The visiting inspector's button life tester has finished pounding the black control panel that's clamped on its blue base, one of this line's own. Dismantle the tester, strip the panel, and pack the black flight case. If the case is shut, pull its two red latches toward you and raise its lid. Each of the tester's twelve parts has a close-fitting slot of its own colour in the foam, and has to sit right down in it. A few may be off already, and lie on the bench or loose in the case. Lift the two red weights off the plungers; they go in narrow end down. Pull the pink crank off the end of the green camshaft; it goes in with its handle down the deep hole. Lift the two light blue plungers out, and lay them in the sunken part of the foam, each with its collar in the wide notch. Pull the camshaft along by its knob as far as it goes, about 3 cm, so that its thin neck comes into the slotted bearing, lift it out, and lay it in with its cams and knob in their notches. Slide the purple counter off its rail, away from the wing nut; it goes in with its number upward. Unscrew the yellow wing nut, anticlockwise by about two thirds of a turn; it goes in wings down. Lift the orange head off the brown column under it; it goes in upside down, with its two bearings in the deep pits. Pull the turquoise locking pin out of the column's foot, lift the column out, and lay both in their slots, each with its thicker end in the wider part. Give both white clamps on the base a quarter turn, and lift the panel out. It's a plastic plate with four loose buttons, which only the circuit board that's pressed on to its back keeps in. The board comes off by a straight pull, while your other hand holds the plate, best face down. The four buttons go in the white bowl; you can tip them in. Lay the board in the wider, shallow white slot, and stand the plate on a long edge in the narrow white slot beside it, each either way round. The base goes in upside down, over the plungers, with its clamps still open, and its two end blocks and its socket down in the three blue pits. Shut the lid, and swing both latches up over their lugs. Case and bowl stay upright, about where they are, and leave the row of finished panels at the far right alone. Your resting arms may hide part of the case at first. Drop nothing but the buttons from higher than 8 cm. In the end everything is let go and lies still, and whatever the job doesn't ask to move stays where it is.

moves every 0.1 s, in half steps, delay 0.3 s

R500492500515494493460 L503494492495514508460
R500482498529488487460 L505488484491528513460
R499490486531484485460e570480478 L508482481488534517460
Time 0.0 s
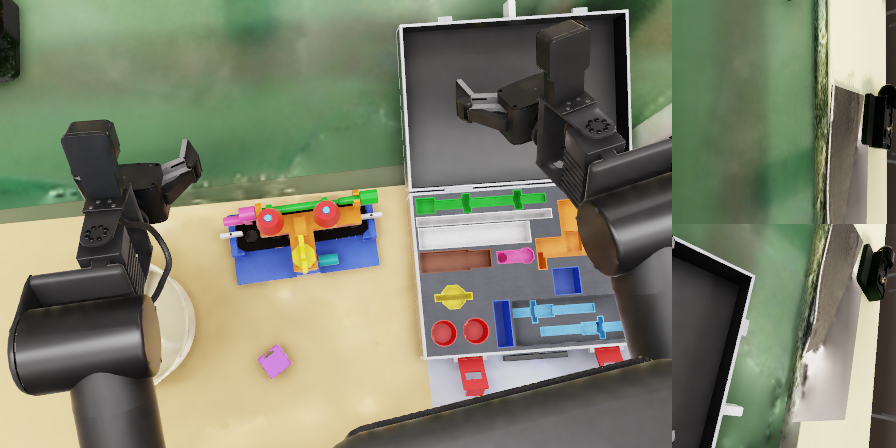C581 R551685336469558575593502536107e594648215 L440686311493560580600501508107e454649186

R498492482529484485474e574476484 L510482481488534519474e410472498
R500492480530484483487 L516480481490536519487e411468502
R496488480532484483494 L518480479488536517494
R498492476531486485500 L522480480488534517500
R498490474531486485500 L524480482490534517500
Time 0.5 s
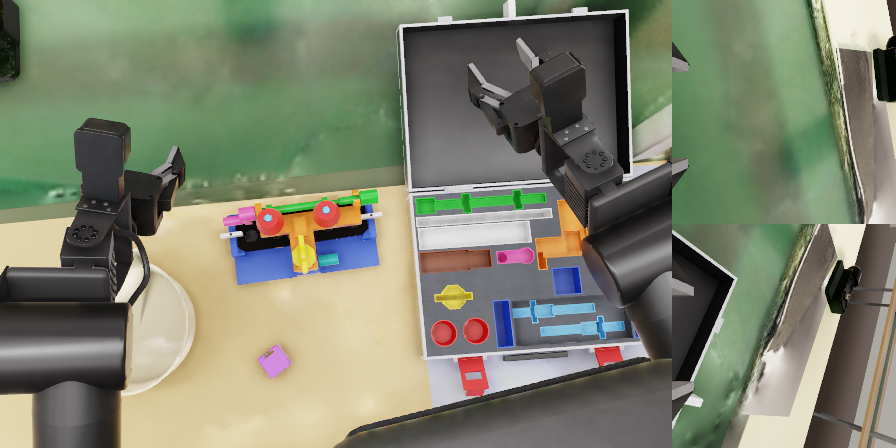C581 R550678335465538586587479545055e605645211 L444683306507568573597513479055e439644186

R496492472532484483500 L528482480490536517500
R496490472531484485500 L528482480488536519500
R497490470531486485500 L532480481488536519500
R497490470531486485500 L534478483490534517500
R495490467531484485500 L534482481490534517500
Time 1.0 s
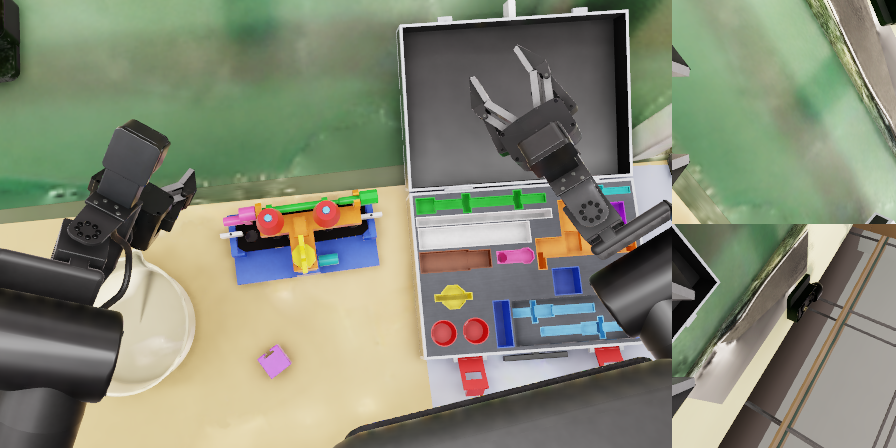C581 R549673329456513589575450544054e614641209 L452680299518578559581522446053e421634191

R495490467532486483500 L534482481490536517500
R495488465532486483500 L534482483490536517500
R493486465531484485500 L533484485490534519500
R493488465531484485500 L533484487490534519500
R493488467531486485500 L535484487490536517500
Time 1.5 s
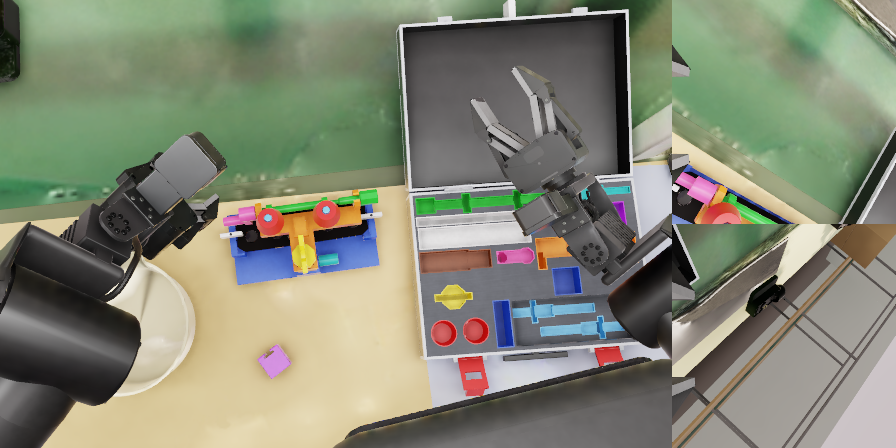C581 R547669322446495584562430535054e619638210 L460677294523586546559525424053e411625200

R493486467533486485500 L533486489490536517500
R491484467533484485500 L531488489490534517500
R491486467531484485500 L531490491492534517500
R491484467533486485500 L531492493491536515500
R489486467533486487500 L529496493491536515500
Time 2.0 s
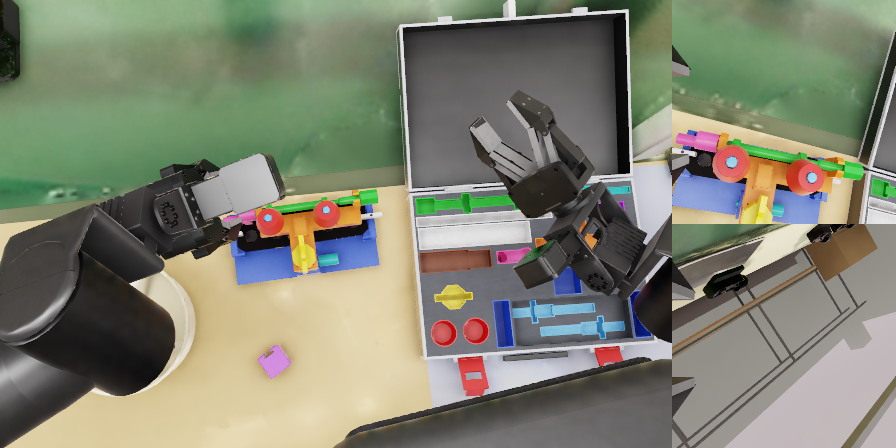C581 R545665312434480572547414519054e624635214 L469675289521594529529522407053e407616215

R489486467533484487500 L524498496490534517500
R489486469533484485500 L525502494490534517500
R489486469533486485500 L520502498490534517500
R487486471533486485500 L514506497490534517500
R487486471533486485500 L512508501491534515500
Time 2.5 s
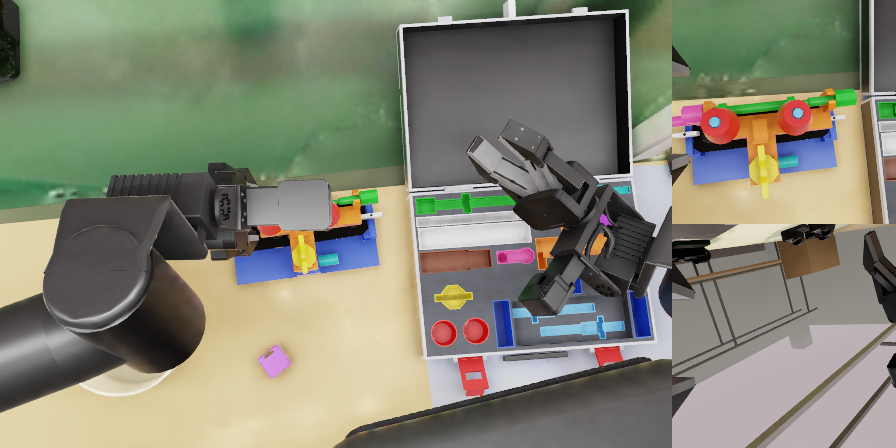C581 R543661303421470554534406497054e628633217 L476675285514598513496514401053e408609229

R486486475535484487500 L508514501489534515500
R484486475533484487500 L504516502490534517500
R484488478533486485500 L502510504495520512500
R484488478535486485500 L502502504500506504500
R484488480535484487500
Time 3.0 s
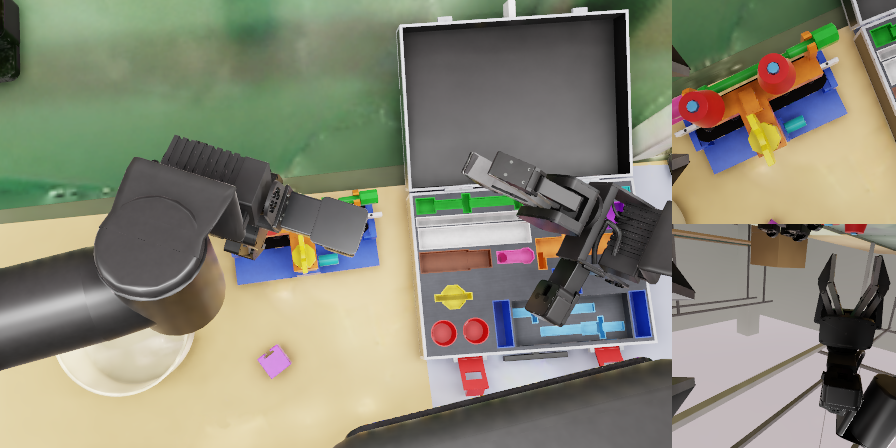C581 R539659295411468533523407471054e630631221 L479679284502600500465501406053e411604238

R485488483533484487500
R491492491519492492500
R490492495517492493500
R489496491523490490500
R488492495523490492500
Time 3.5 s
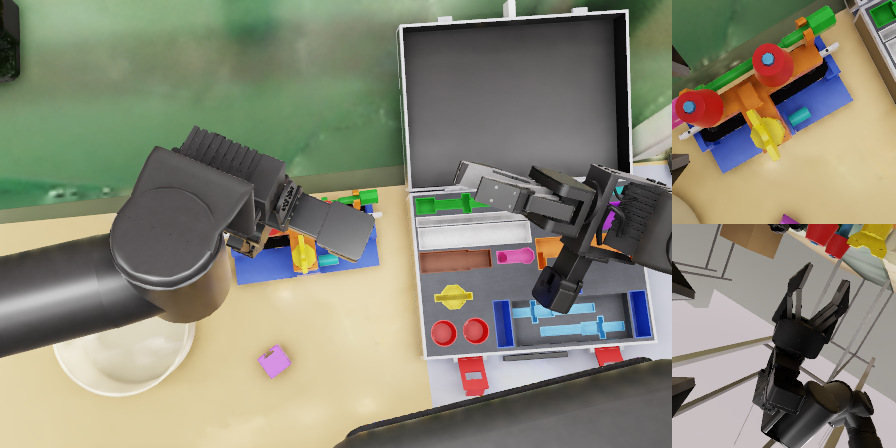C581 R535657290404473513517416448054e632629225 L479679284500600500462500407053e412603241

R486494495523490492500
R486494497525488490500
R488492497523490492500
R492494499512496495500
R496496498
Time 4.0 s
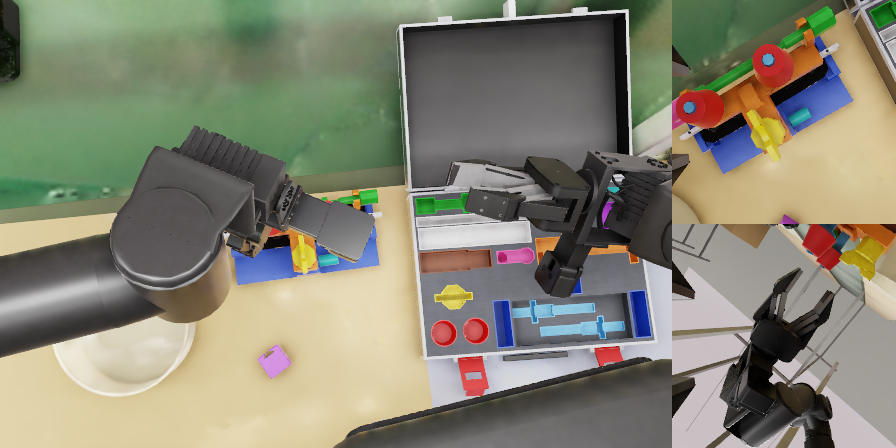C581 R532656289402481499515427433054e633628228 L479679284500600500462500407053e412603241

hold
hold
hold
hold
L501506506498500502500
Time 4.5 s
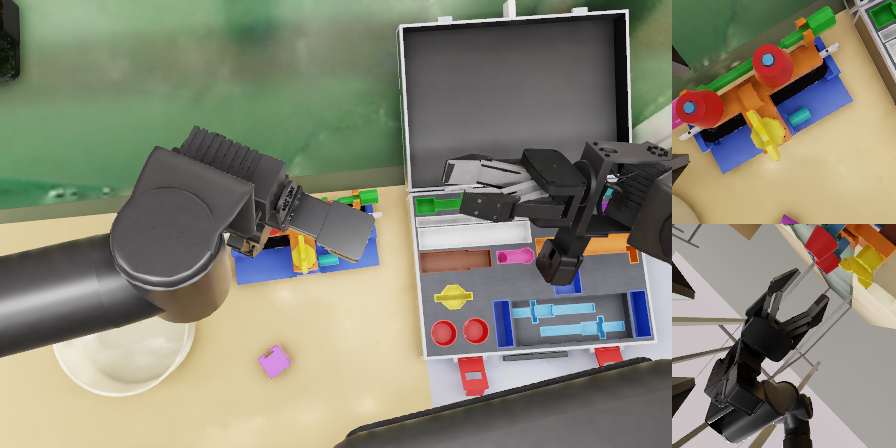C581 R532655289402482497515429431054e633627230 L479679284500600500462500407053e413604241

L503512510498500504500
L501524508
L500536502
L498546498
L500552496
L500544496
L499534494
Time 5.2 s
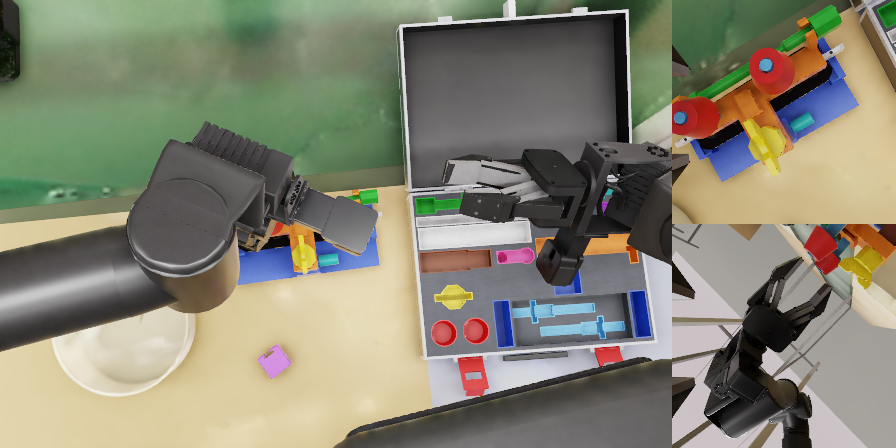C581 R532656289402482497515429431054e633627230 L480686286498600500462499407053e415606242

L498518496
L500508498
L500502500500500500460
L500502498500500500460
L500502498500500500460
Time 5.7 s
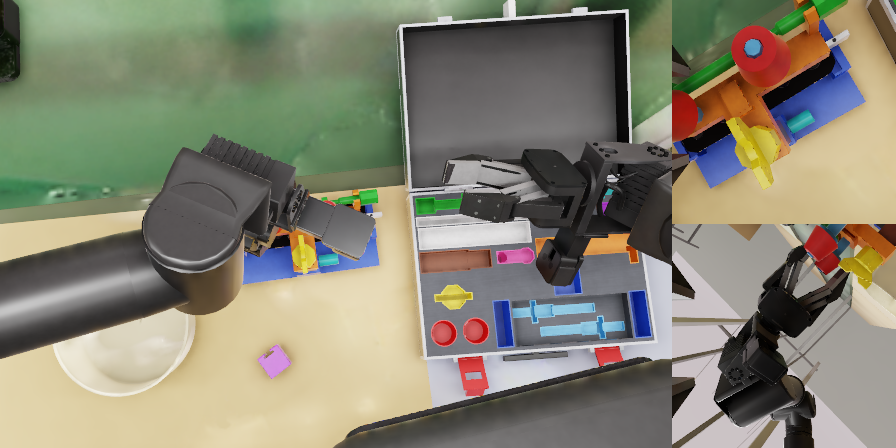C581 R532655289402482497515429431054e633627230 L480691286498600499462499407047e416609242

L500502498500500500466
L500502498500500500466
L500502498500500500466
L500482498
L500462498
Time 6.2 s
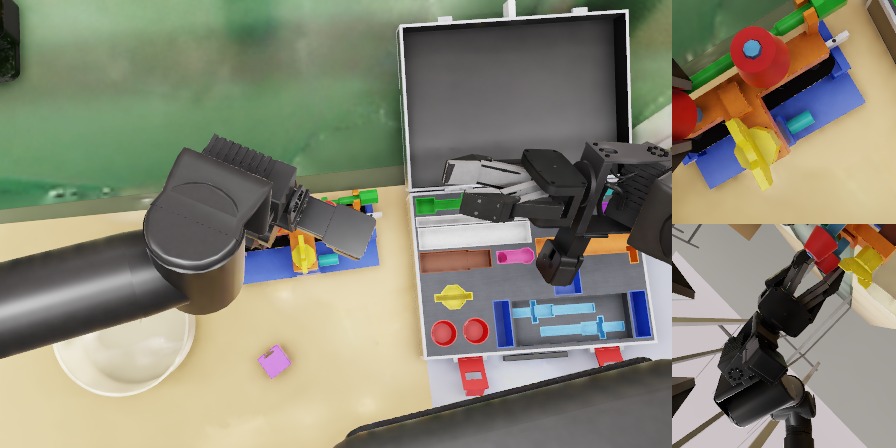C581 R532655289402482497515429431054e633627230 L480691285498600499462499408035e416608242

L498448504
L497446508
L497466506
L497486506
L498496502
L498496502
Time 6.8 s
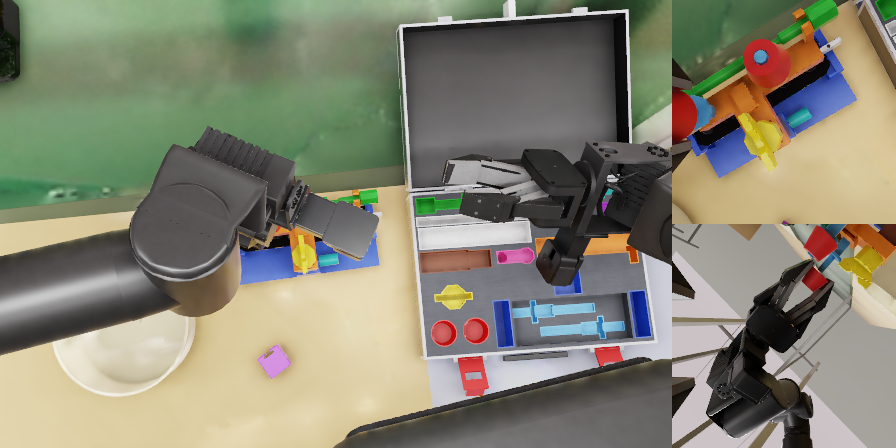C581 R532655289402482497515429431054e633627230 L480682285498600500462499408035e413605240

L498496502
L498496502
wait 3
R502500502500498500500 L504486502505500484490
R504500502 L510474503509502469490
L514468501511502463490
L520470500511502463490
L528470498511502463490
L530470501511502463490
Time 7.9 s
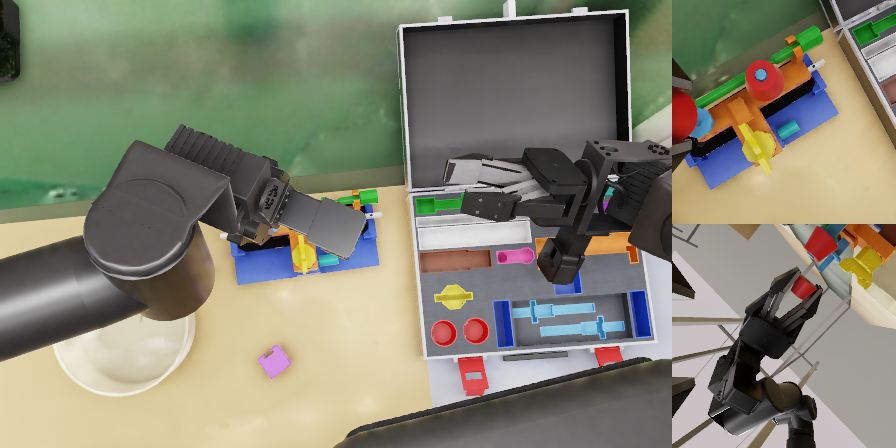C581 R532656289402482497515429431054e633627230 L482677286516599505461511409035e409604235

L538470501511502463490
L540472502511502463490
L546474502511504463490
L546476504509502465490
L548476502509502463490
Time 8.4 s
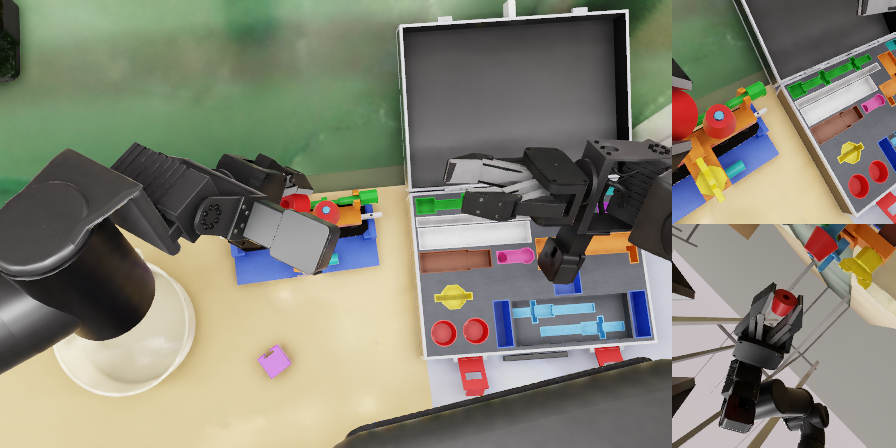C581 R532655289402482496515429431054e633627230 L493668287549586514466534412035e403604223

L550478502511502463490
L548482502509502465490
L550482500509504463490
L550482502509504463490
L544488502509502467490
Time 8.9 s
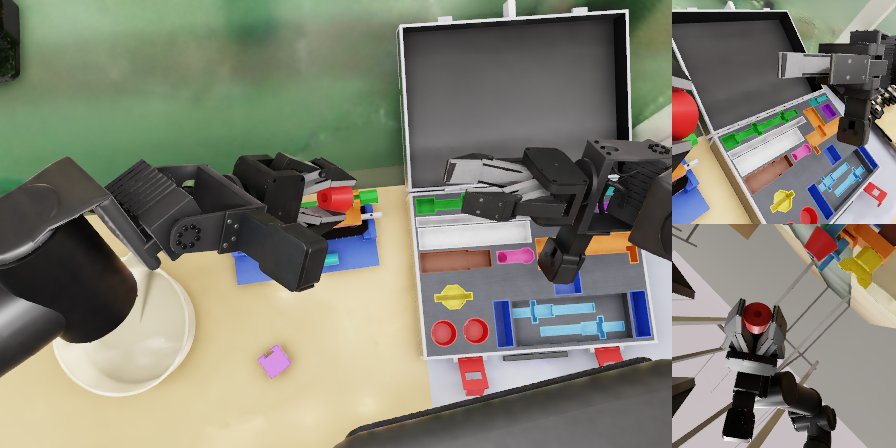C581 R532655289402482496515429431054e633627230 L505661288575563521478553418035e403608219

L528494500506500478490
L522496498504502478490
L524492500506502476490
L524498502506500478490
L516498499503502486490
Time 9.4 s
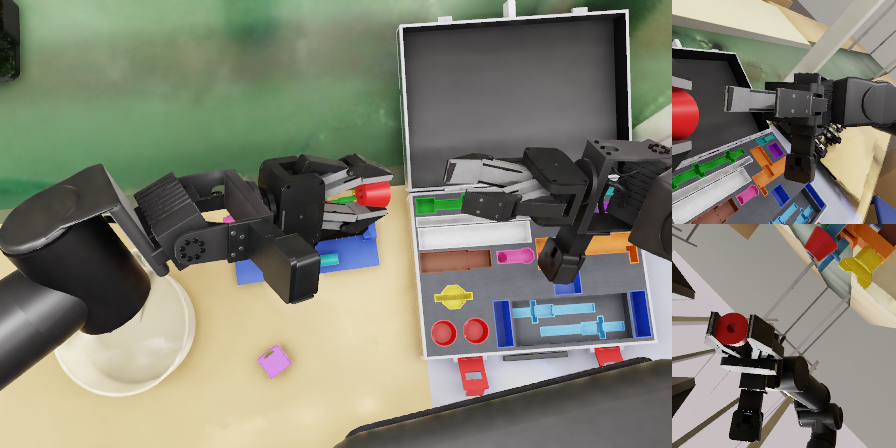C581 R532655289402482496515429431054e633627230 L515656288590539522492564423035e406614219

L512498499503502486490
L514496501506502480490
L516498499506502478490
L514500501504500482490
L512498501506502474490
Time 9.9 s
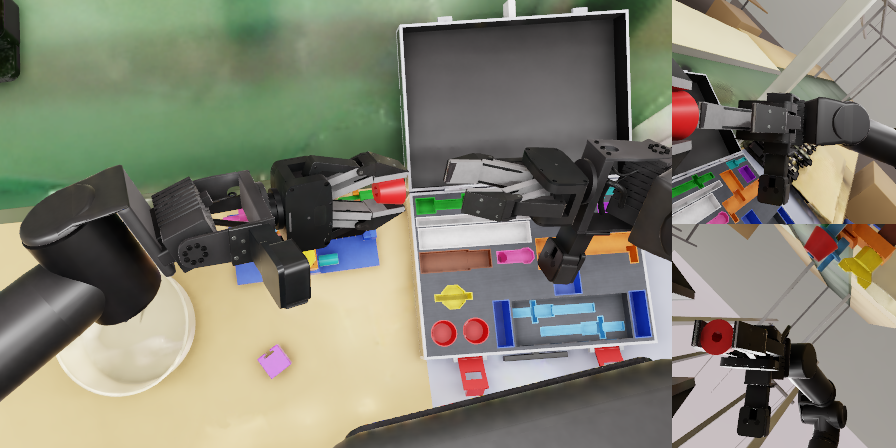C581 R532655289402482496515429431054e633627230 L519654289595522522501568427035e411619220

L512498499509502467490
L508506501504500480490
L504508500501500494490
L502500500
hold
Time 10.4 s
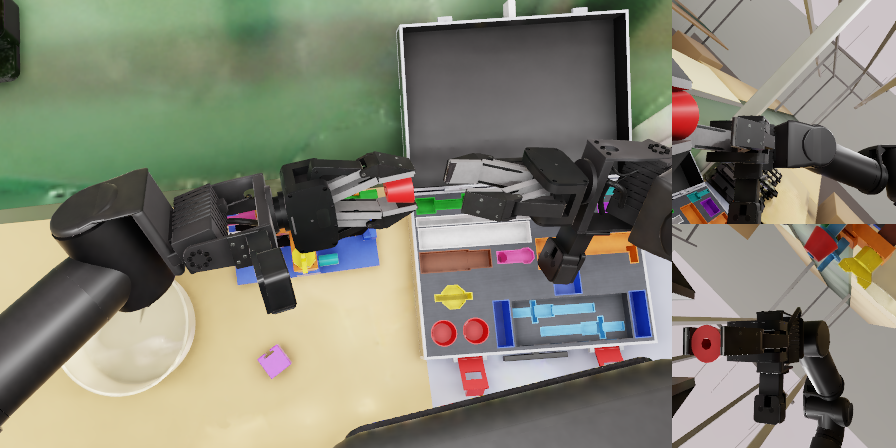C581 R532655289402482496515429431054e633627230 L521653289598501522515571431035e417625222

hold
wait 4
R494496497502502500500
R488490497502504498500
R482492496
R480494498
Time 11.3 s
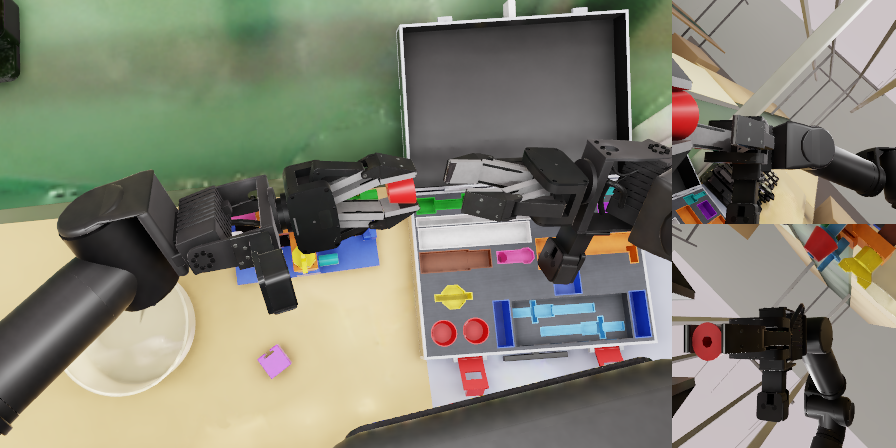C581 R531655289402483497515430431054e633627230 L521653289598500522515571431035e418626222

R476494500
R474494500
R472494500
R472494500
R476494500
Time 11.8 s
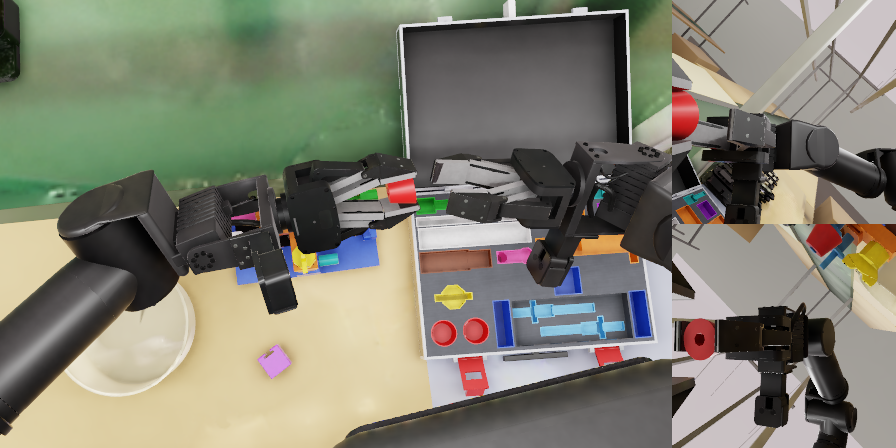C581 R527654289401483498513430430054e632628230 L521653289598500522515571431035e418626222

R480496500
R484496499
R484496499
R484496501
R484496501
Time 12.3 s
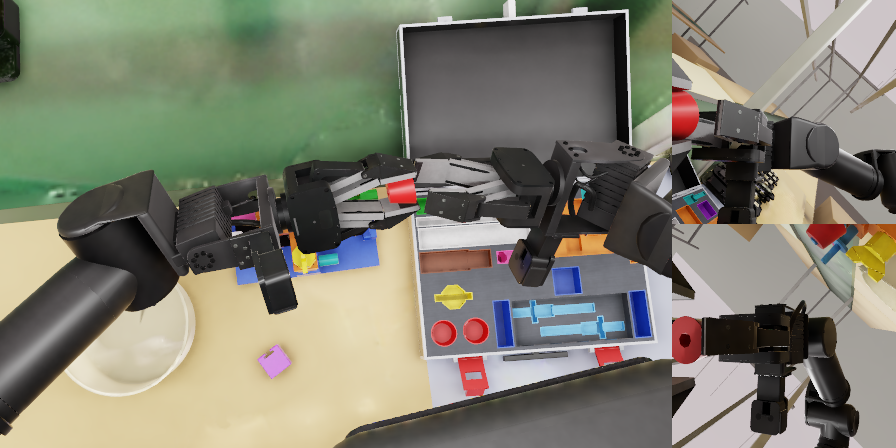C581 R522653288401483498514430430054e630630231 L521653289598500522515571431035e418626222

R488496499
R492498499
R496500500
R498500500500500500460
R498500500500500500460
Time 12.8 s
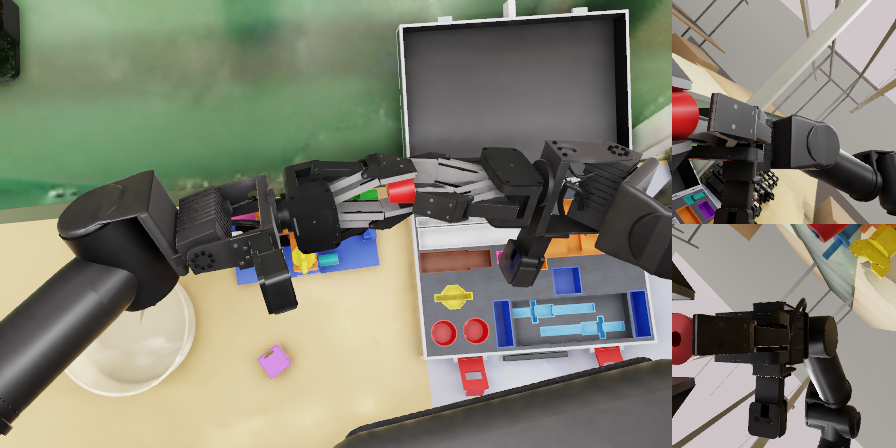C581 R519652288401483498514430430054e629631232 L521653289598500522515571431035e418626222

R498500500500500500460
R498500500500500500466
R498500500500500500466
R498500500500500500466
hold
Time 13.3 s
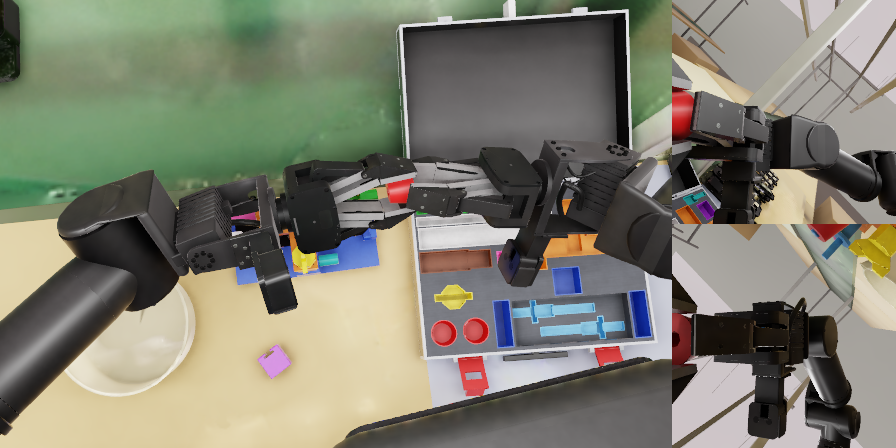C581 R519652288401483498514430430035e629631232 L521653289598500522515571431035e418626222

hold
hold
hold
L500500500500500500514
L500500500500500500508
L500500500500500500506
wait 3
L470500493
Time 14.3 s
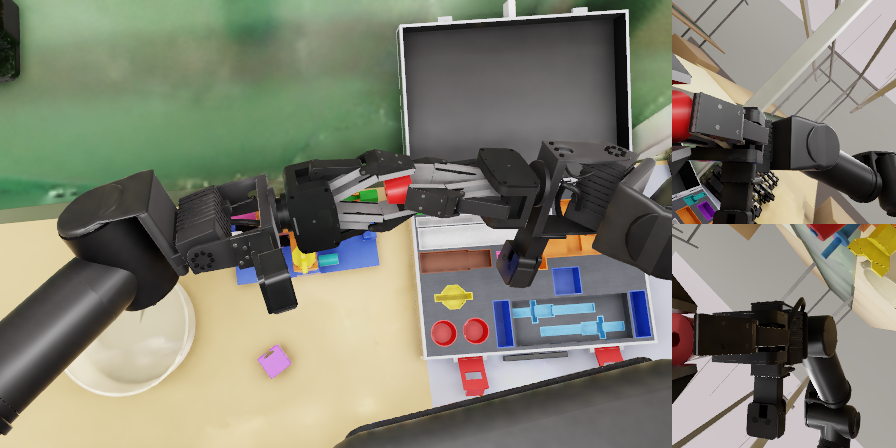C581 R518652288401483498514430430035e628632232 L521653289598500522515571431043e417626221

L441500487
L423506487
L450508494
R511496517505500484490 L462508495497500512511
R519492532509498469490 L461504492498504522511
R527490533513498463490 L464506497499506532507
R526498522513498463490 L478506502501506536500
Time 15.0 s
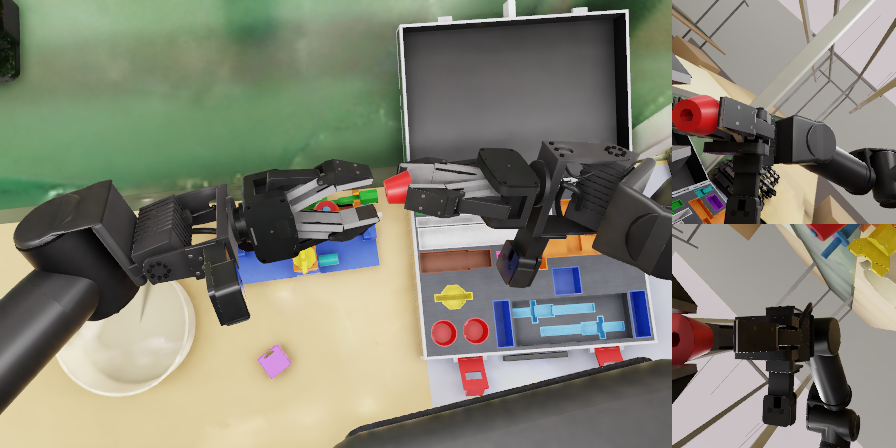C581 R519653289401488498511429430035e630629233 L510654286598502521513570430045e412622218

R528508506509496465490 L486504501501506536500
R528512498509496465490 L484508501499506536500
R529522487511496463490 L486510501499506536500
R530526479511496463490 L488512503501506536500
R531534469511496463490 L490514505501508536500
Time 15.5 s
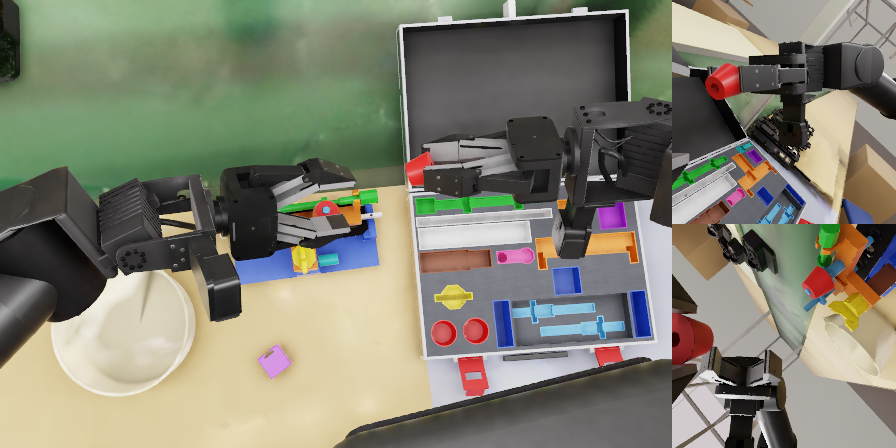C581 R526655293403525496487437423035e639617241 L504657285592536515485569429052e405613217

R529540462509498463490 L490516505499508536500
R530546452507498462490 L492518505501506536500
R529546446507496464490 L495518506501506534500
R517530463504496480490 L500508504500506520500
R515532463504496480490 L500506504500506520500
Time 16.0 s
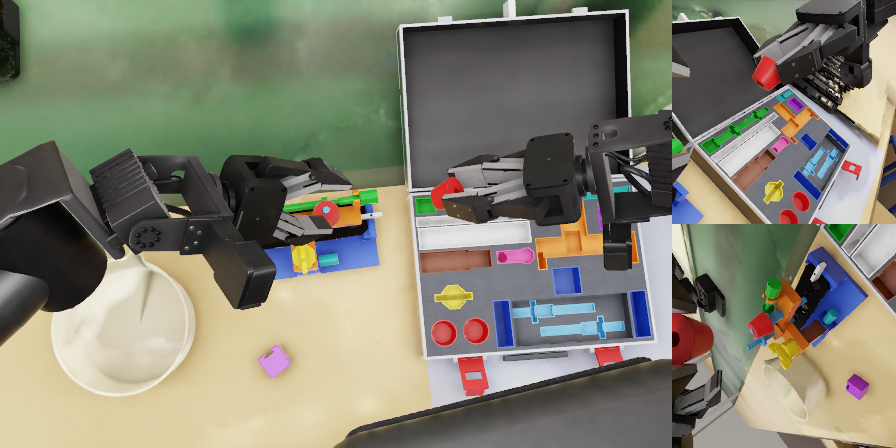C581 R534663286416553498471451418035e644609242 L501663286578562510461560430052e404609219

R522544456506498472490 L494518503500504528500
R516534457504498478490 L500510504500504520500
R516536457504498478490 L500510502498506520500
R521546450506498472490 L495516506500506528500
R512536453504496478490 L502512504500504522500
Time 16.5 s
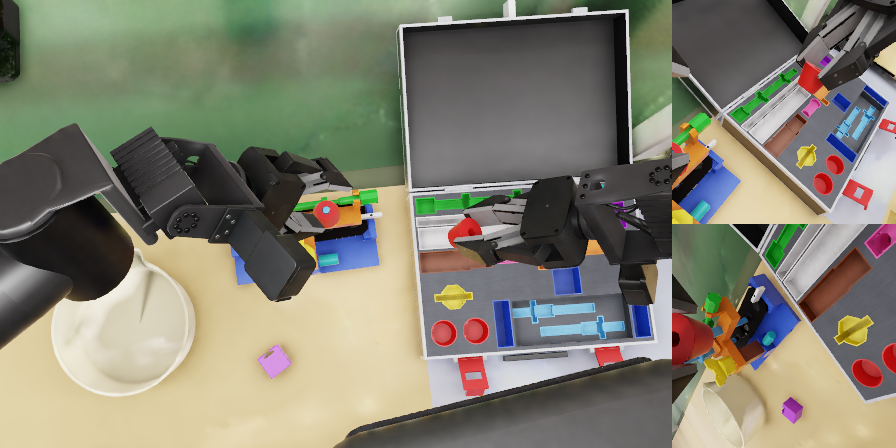C581 R539674276431572501462465414035e645607242 L500667287561579506446548431052e406609225

R510536455504496478490 L502510502500504522500
R514544453506498474490 L496516504500506528500
R508538453504498480490 L502512504500506522500
R506538452504496478490 L502512504498504522500
R510544453506498474490 L498514504498504526500
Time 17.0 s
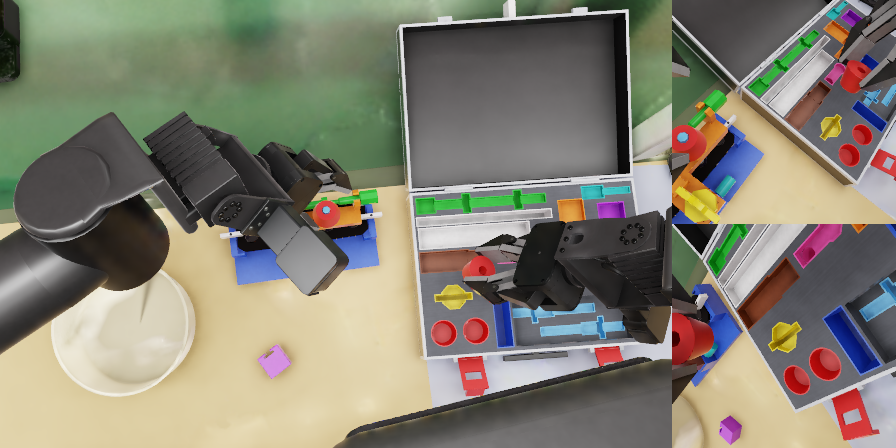C581 R544684266449586505457479412035e642612241 L499671287543590504434534433052e409610230

R502536454504498480490 L500512504500504522500
R503532462501498484490 L500510504500504518500
R503528468501498486490 L498508502499504516500
R502524472501498488490e480520504 L500506502499502514500
R500520476499498490490e485512513 L498504504499502512500
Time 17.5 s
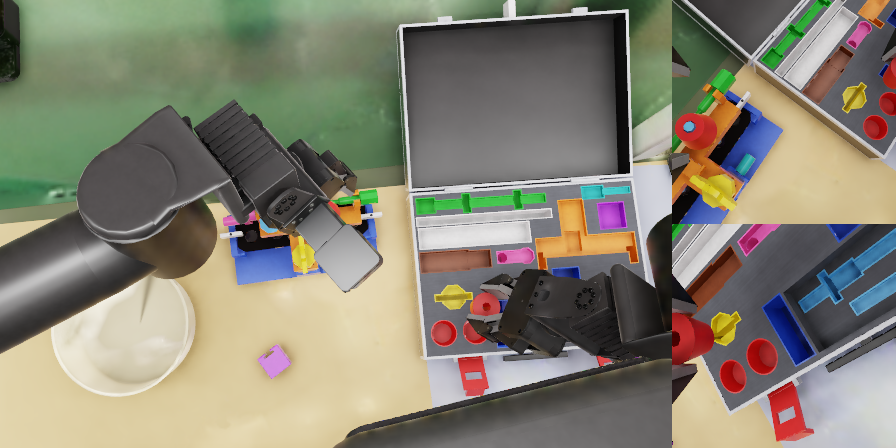C581 R547693257466594509455493411035e636622238 L498675288525597502427520435052e415611237

R501516484501500490490 L498504502499502510500
R501514488501500492490 L498504504501502508500
R501512486501498494490e493504509 L498504502499502508500
R501510488e499496516 L496502502
R500504496 L496506504501502516500
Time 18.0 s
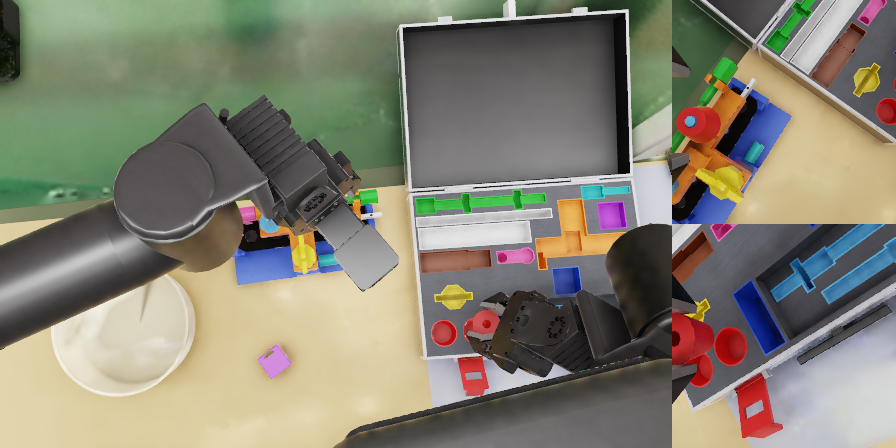C581 R548698253475596511455498410035e632627239 L499676288516599501424513437052e418612242

L494512503500504528500
L502508500498504522500
L502502502499502508500
Re503494510
Re503494510 L498500504
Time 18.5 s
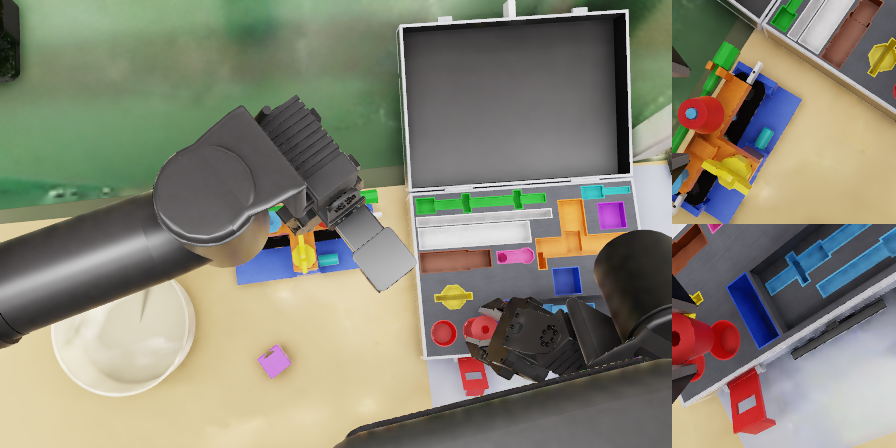C581 R548698251476597511456499410035e631627240 L498678288501600499421501439052e422612245

L498500504
hold
hold
hold
R502514498
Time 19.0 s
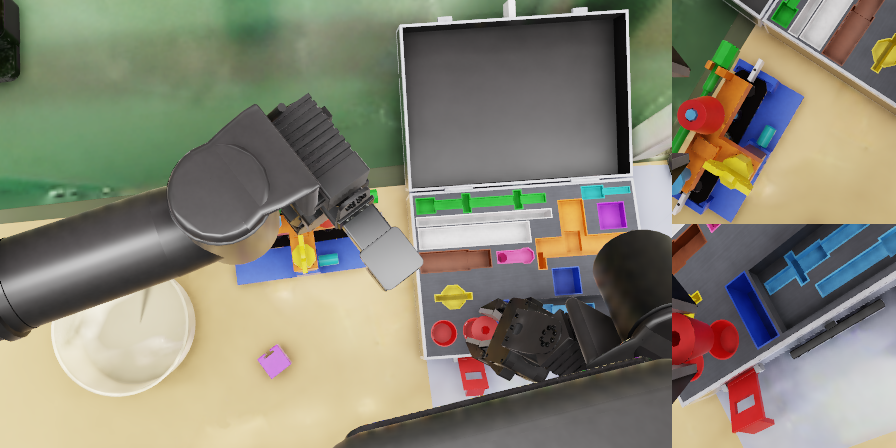C581 R548699251477597510456499410035e631626241 L498678288501600499421500439052e423612247

R502526496
R505528492
R503522490
R503518492498502500490
R503516494
R501510494
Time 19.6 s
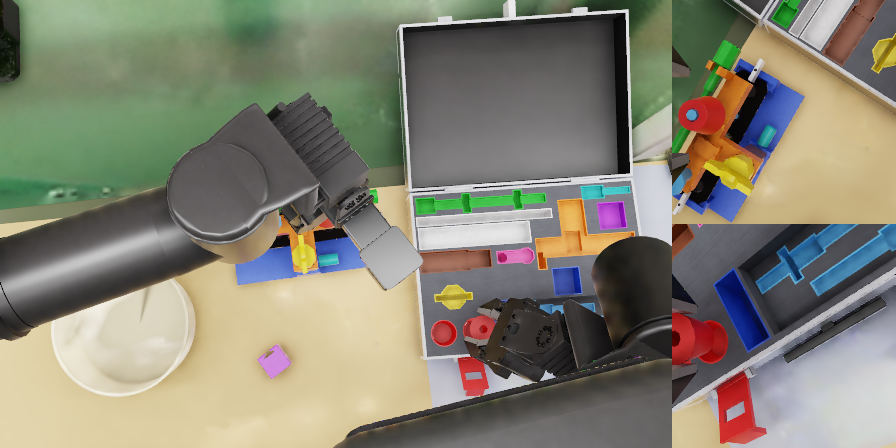C581 R549703251477597511456500410035e631627241 L498678288501600499421500439052e423612247

R498506496
R496508500e497498510
R494510499e497500510
R494508501
R496504502
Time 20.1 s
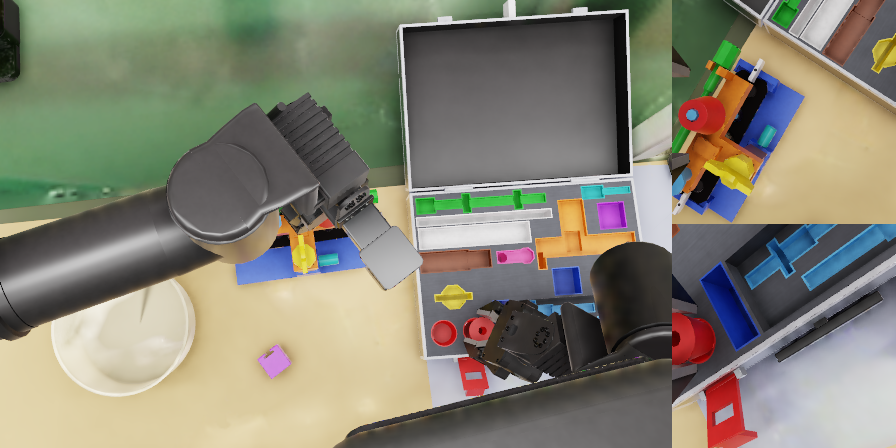C581 R548706251477597511455499411035e631627240 L498678288501600499421500439052e423612247

R496500500
hold
hold
R500506498
R500512498
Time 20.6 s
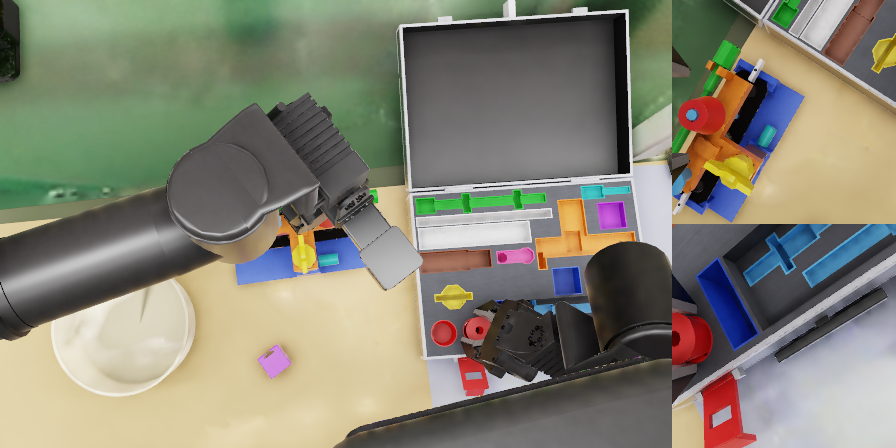C581 R548707251477597511455499411035e631627241 L498678288501600499421500439052e423612247

R502508496
R502502496
R500500498500500500514
R500500498500500500512
R500500498500500500510
hold
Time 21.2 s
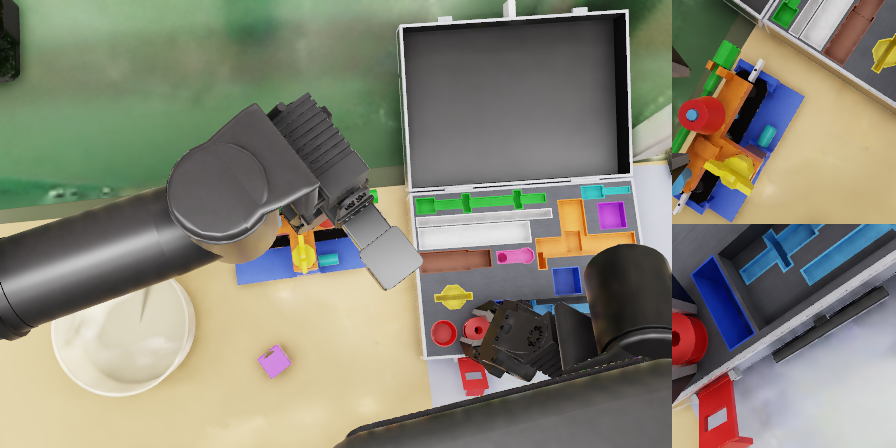C581 R548709251477597511455499411036e631627241 L498678288501600499421500439052e423612247

hold
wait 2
R500480500
R500460500
R500432504
R499412506
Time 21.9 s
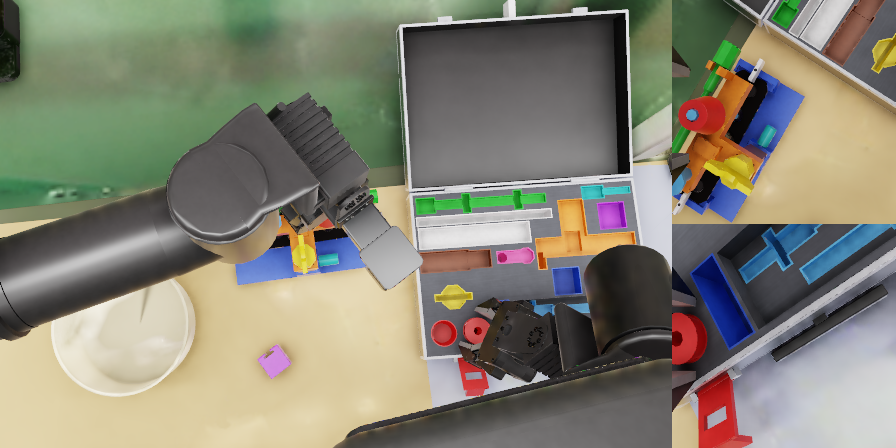C581 R548706250477597510455499411046e631626241 L498678288501600499421500439052e423612247

R497442508
R497482512e503492512
R502498504e503492508
hold
hold
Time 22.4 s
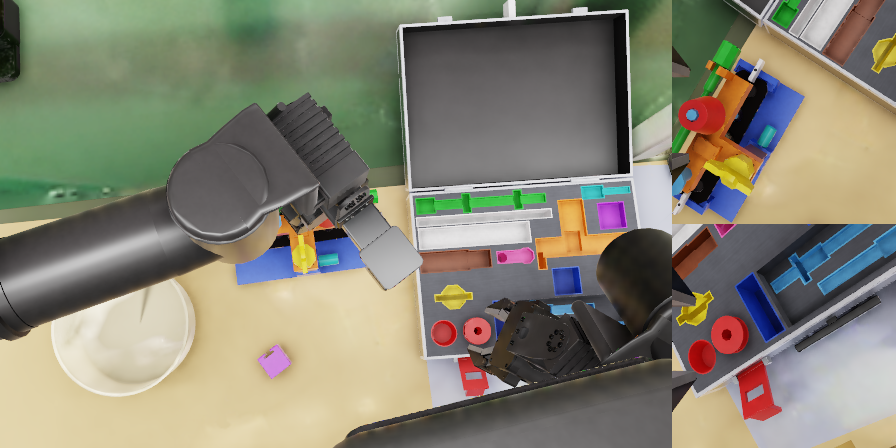C581 R548694250477597511455499411046e632625243 L498678288501600499421500439052e423612247

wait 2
L500522500502500502500
L500546500
L501560494498500504500
L501560492
L503546494
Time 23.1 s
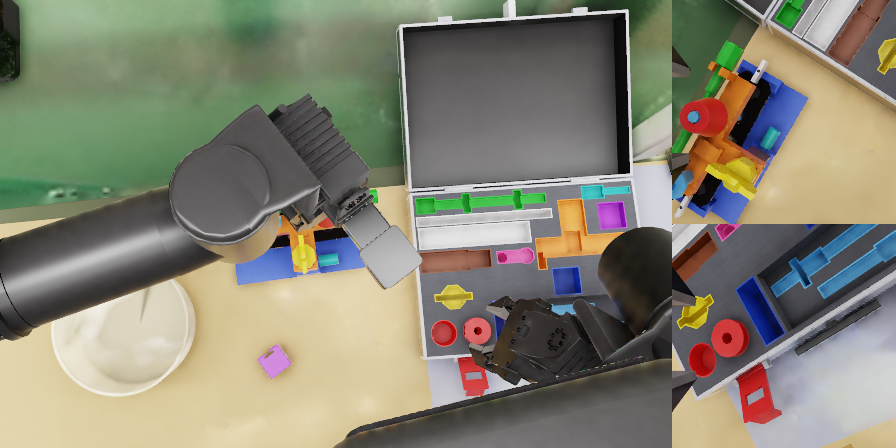C581 R548694251477597511455499411046e632624244 L498683289500600501421500438052e424613247

L501534494
L500518496
L502508496
L502502498500502500460
L502502498500502500460
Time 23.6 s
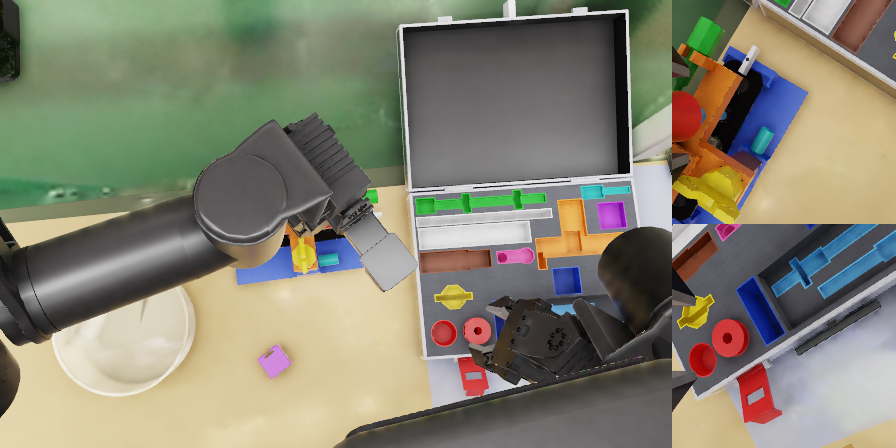C581 R548694251477597511455499411046e632624244 L497692288499600500421499438052e426616246

L500502498500500500460
L500500498500500500466
L500500498500500500466
L500500498500500500466
L500480498
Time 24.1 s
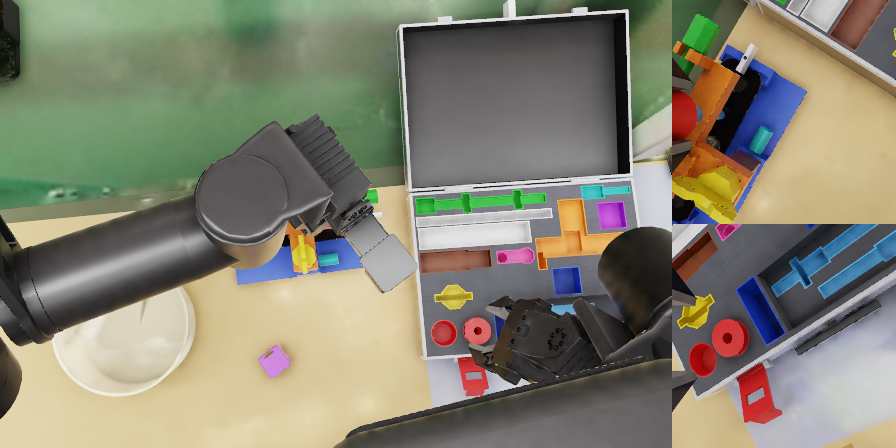C581 R548694251477597511455499411046e632624244 L498692288499600500421499439035e426616246

L500460498
L500448504
L499448506
L498468504
L498486504
